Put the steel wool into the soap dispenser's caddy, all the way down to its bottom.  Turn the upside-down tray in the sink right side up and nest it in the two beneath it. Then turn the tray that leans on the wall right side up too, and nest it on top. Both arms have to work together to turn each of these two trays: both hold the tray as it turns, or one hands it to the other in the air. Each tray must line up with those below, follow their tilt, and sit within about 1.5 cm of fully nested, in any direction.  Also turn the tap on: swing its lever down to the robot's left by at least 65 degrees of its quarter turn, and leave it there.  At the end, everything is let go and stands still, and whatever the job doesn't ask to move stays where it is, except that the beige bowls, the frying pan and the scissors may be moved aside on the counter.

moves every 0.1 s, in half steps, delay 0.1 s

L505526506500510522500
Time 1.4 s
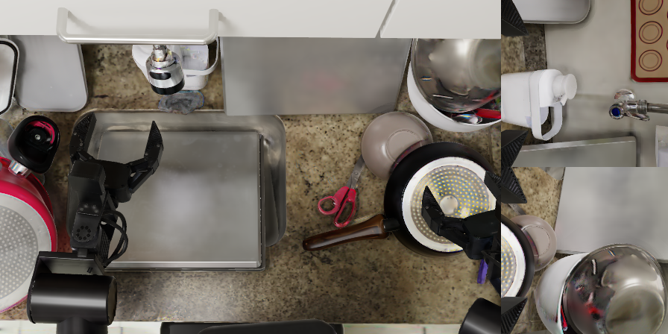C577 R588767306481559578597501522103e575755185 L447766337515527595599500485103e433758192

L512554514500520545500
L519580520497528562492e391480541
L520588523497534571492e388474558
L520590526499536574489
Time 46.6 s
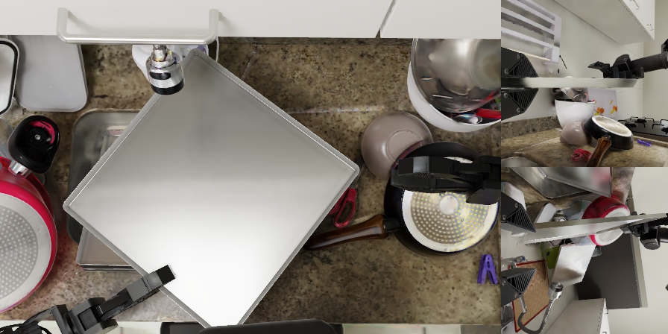C577 R558743302401501512501401514044e625714236 L469761264583494555507600501011e407728164

Re511474504 L513566498470450512490
R500502496 L515564504462452514490e585442433
L514560511462456514490e569444450
L522562505460460513490
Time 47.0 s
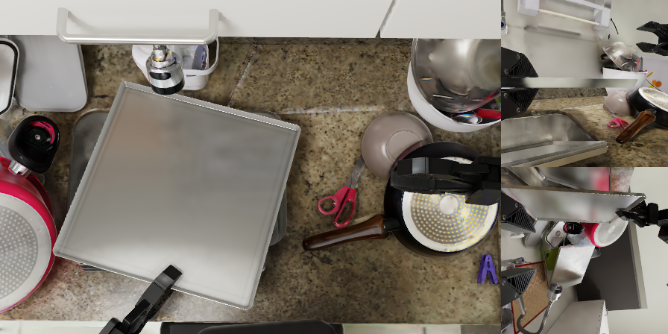C577 R558743302401501511500401514044e626711236 L469776266557518580498598480011e429721148

L519562529462470510490
Re508476503 L511556555464478504490e516540519
Re509474505 L509540567477488503490e470558535
R501502497 L518528558482500500490
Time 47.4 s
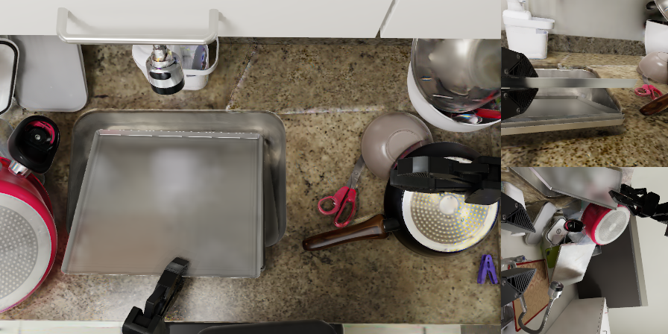C577 R558743302401501511501401514044e626710236 L470791272537546581498588452011e439722146

L513512536491502500490
L503496519
L504496504e488502504
L504496503e487500502
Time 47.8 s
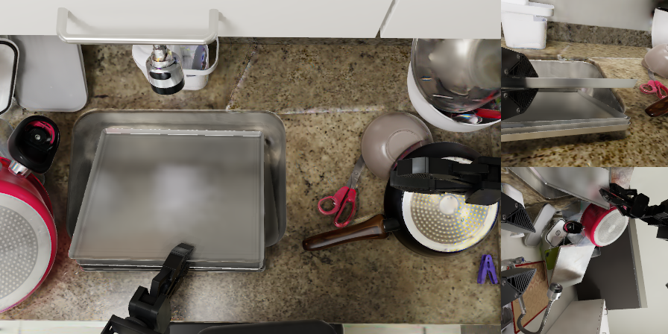C577 R558743302401501511501401514044e627709236 L472794277537550578498584446011e437728150

L505496502
L505496502
L504496500
hold
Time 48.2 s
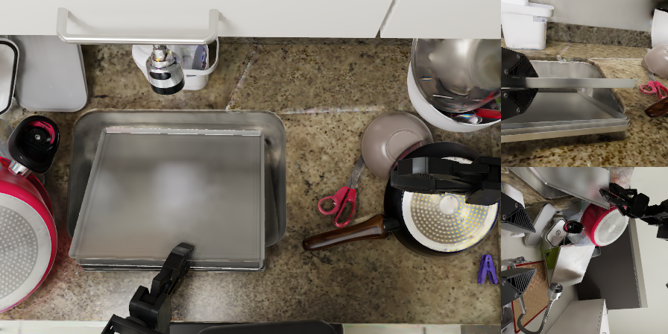C577 R558743302401501511501401514044e627708236 L472794277537550578498585447011e436728150

hold
hold
hold
L498514505
L498526510497502499490
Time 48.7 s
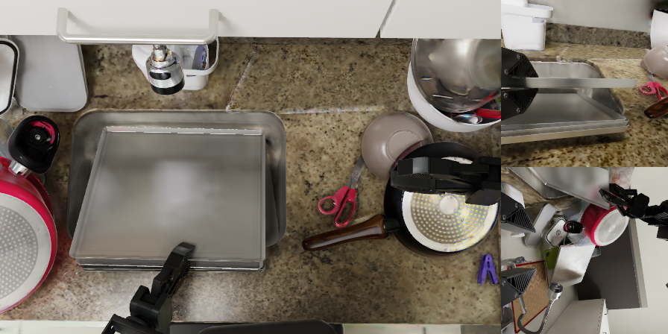C577 R558743302401501511501401514044e627708236 L472794278537550578498585447011e435729151

L499528512496502500490e453516523
L499524512e444512523
L504518504
L504512504
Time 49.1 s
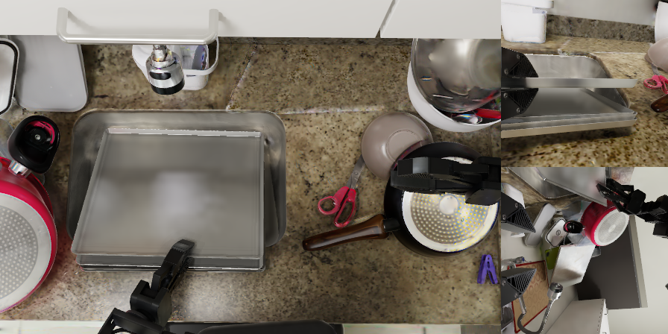C577 R558743302401501511501401514044e627708236 L472799279538552577497583445011e428731154

L499502507500500500514e469502513
L497496508e462500514
L503490505500502500515
L501492502498500501508
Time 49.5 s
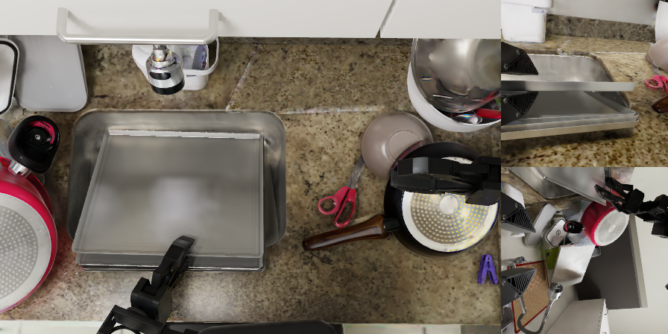C577 R558743302401501511501401514044e627708236 L472799280537552577498583445020e424732156

L495496489
L490500476e473474491
L485508465e468466489
L489510459
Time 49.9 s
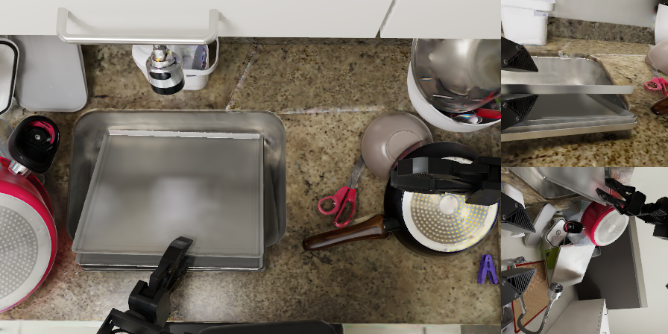C577 R558743302401501511501401514044e627708236 L471798279537552577498584445027e421729155

L485506456
L482500455
L475484450
L468470444
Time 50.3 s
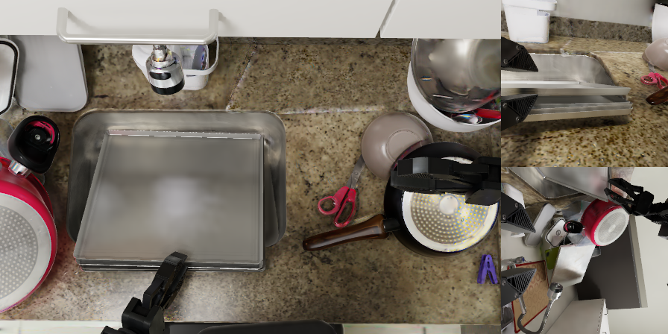C577 R558743302401501511501401514044e627708236 L468796271537551577498584446028e417720152

L458460451496502502521
L450456462496502502521
L454462474496500502527
L462474477496500502517
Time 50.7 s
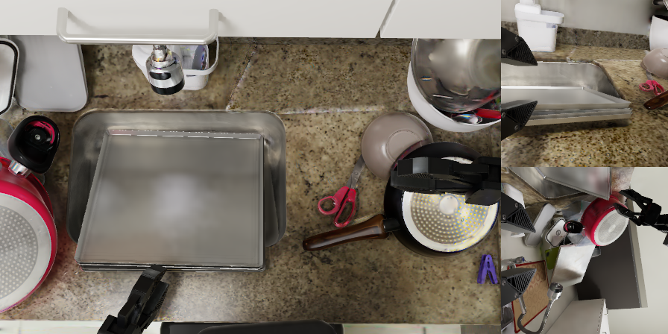C577 R558743302401501511501401514044e627708236 L460786265538551577498584446046e412706148

L479488484496502502510
L490502489
L499506494
L497508495
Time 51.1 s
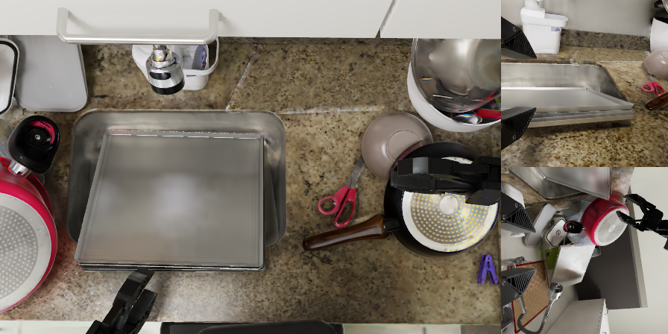C577 R558743302401501511501401514044e627708236 L456783263538552577498584445059e410700147

L497506495
L498506496
L499504498
hold
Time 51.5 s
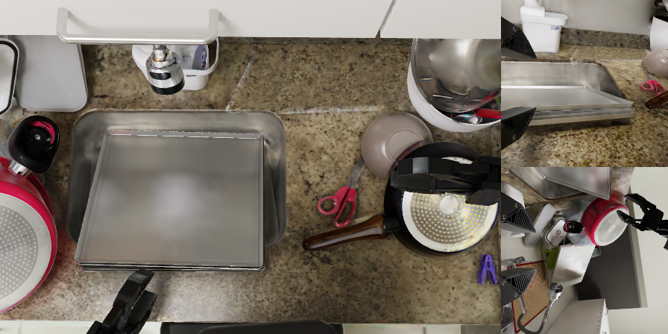C577 R558743302401501511501401514044e627708236 L456783262538552576497583444059e410700147

hold
hold
hold
hold
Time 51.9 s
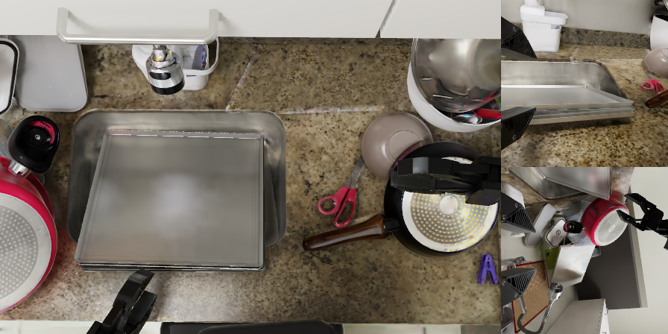C577 R558743302401501511501401514044e627708236 L456783262538552576497583444059e410700147

hold
hold
hold
hold
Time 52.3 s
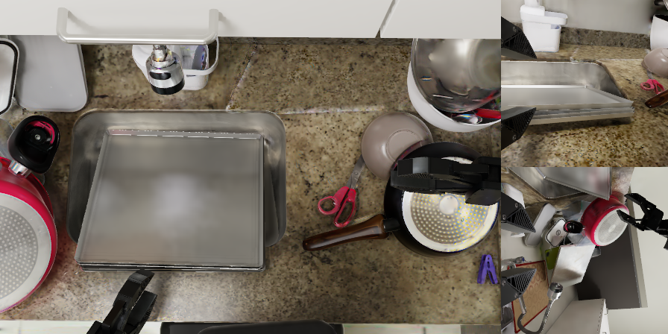C577 R558743302401501511501401514044e627708236 L456783262538552576497583444059e410700147

hold
hold
hold
hold
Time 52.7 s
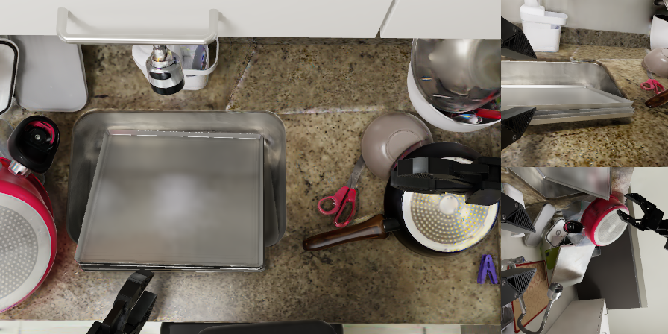C577 R558743302401501511501401514044e627708236 L456783262538552576497583444059e410700147

done
